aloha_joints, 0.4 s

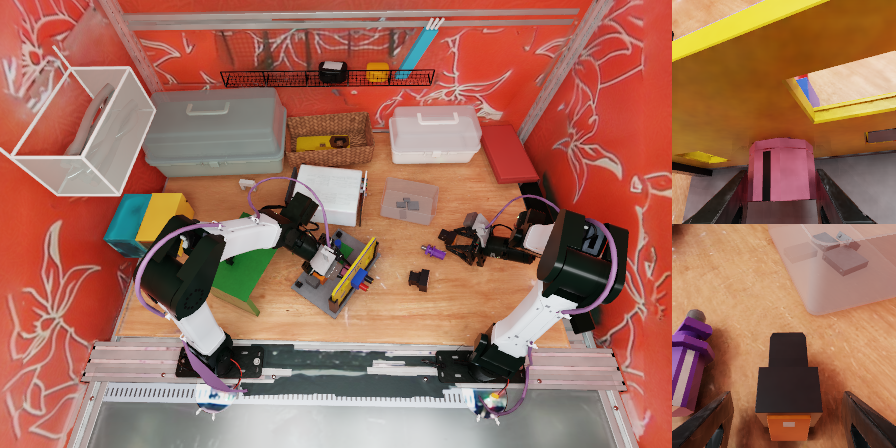R joints -25 106 44 -18 -60 -79, 323 -290 18, 43 76 -49, 87 -50 0, 58. L joints -32 100 53 -24 53 94, 211 16 67, -26 -78 -57, -77 52 -37, 34. Camera -117 12 845, 51 3 -86, 2 -100 -2
[-0.563, 1.745, 0.921, -0.425, 0.927, 1.646, 0.36, -0.433, 1.854, 0.771, -0.317, -1.055, -1.375, 0.62]

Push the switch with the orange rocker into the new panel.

[-0.563, 1.745, 0.921, -0.425, 0.927, 1.646, 0.00, -0.435, 1.853, 0.774, -0.309, -1.067, -1.376, 0.00]
